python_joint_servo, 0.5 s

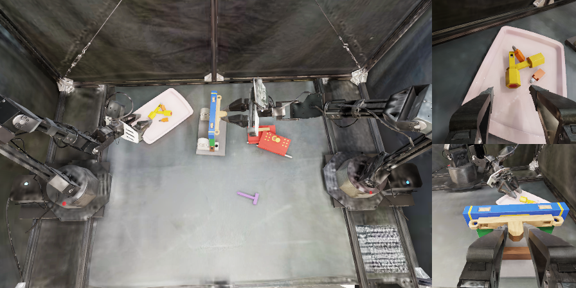R joints -35 5 42 133 40 -147, 196 -24 162, 11 96 -27, 99 -12 -2, 19. L joints 54 6 76 4 -53 -12, 253 267 31, 66 -57 -50, -55 -81 19, 49. Camera -171 24 869, 35 -2 -94, -4 -100 1
right.servo_j([-0.613, 0.086, 0.730, 2.316, 0.692, -2.567])
right.gripper.move(0.019)
left.servo_j([0.940, 0.102, 1.322, 0.068, -0.918, -0.215])
left.gripper.move(0.049)

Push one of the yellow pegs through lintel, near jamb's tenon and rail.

right.gripper.move(0.000)
left.servo_j([0.924, 0.194, 1.263, 0.061, -0.965, -0.198])
left.gripper.move(0.050)
